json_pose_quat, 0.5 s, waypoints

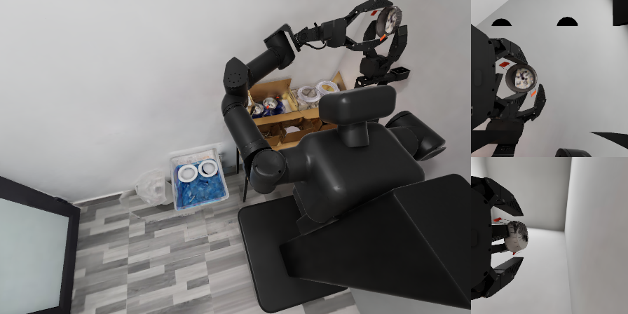R 328 -238 608, 28 11 95, 96 -10 -27, 107. L 323 -237 596, -36 -88 30, -52 -8 -85, 81. Camera -206 369 885, 49 -11 -86, -23 -97 0
{"right": {"position": [0.328, -0.238, 0.608], "rotation": [0.667, -0.145, 0.054, -0.729], "gripper": 0.107}, "left": {"position": [0.323, -0.237, 0.596], "rotation": [0.337, 0.026, -0.589, 0.734], "gripper": 0.081}}

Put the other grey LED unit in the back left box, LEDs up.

{"right": {"position": [0.328, -0.240, 0.608], "rotation": [0.666, -0.141, 0.056, -0.730]}, "left": {"position": [0.322, -0.224, 0.595], "gripper": 0.060}}
